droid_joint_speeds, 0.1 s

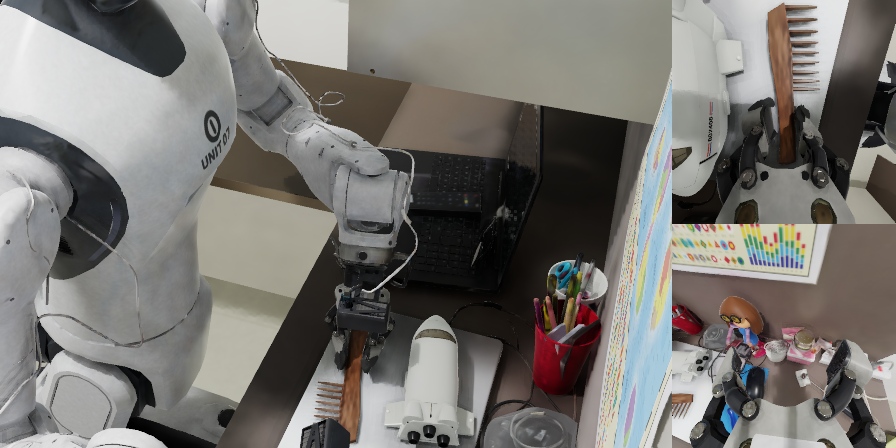R joints -85 -76 122 -127 -50 -27 60, 459 -347 276, 94 25 -25, 25 -97 1, 120. L joints 78 -59 -57 -117 55 -39 -66, 292 54 41, 10 -56 -82, -98 -18 0, 27. Camera 536 -710 967, -26 72 -64, 94 34 0

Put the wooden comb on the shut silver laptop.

[0.00, 0.00, 0.00, 0.00, 0.00, 0.00, 0.00, 0.00, -0.06, 0.07, 0.07, 0.00, -0.02, 0.06, 0.04, 1.00]
